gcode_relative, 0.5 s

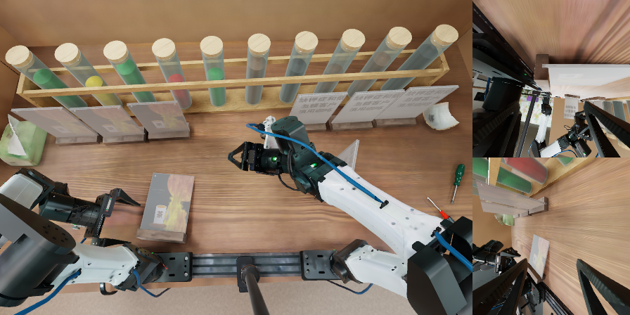R 268 7 132, 25 71 -66, 5 -69 -72, 72. L 112 301 91, -17 -71 -69, 99 -11 -13, 93. Camera 62 27 786, 31 -1 -95, -2 -100 0

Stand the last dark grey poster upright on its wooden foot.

T1 G91 G1 X1.6 Y6.1 Z-4.8 A1.6 B0.6 C0.7 S72.5
T2 G91 G1 X-2.5 Y-8.8 Z-9.2 A0.0 B-0.1 C-0.1 S93.2
